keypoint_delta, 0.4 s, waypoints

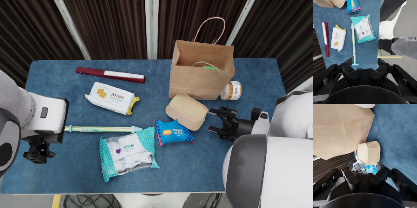R 213 767 258, -79 43 43, 20 85 -49, 80. L -264 553 138, -2 100 0, -1 0 -100, 85. Camera 869, 1 92 39, 100 -1 0

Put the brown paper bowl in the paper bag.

R505527496496498492497494505
